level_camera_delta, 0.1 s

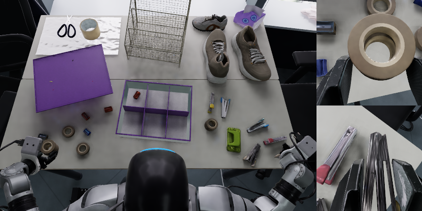R 503 788 173, 51 76 40, 62 0 -79, 27. L -387 781 169, 13 78 61, 98 -1 -19, 49. Camera 851, 1 91 41, 100 -1 0

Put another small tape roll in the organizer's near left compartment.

R501497501500500499473 L501497502501500499457
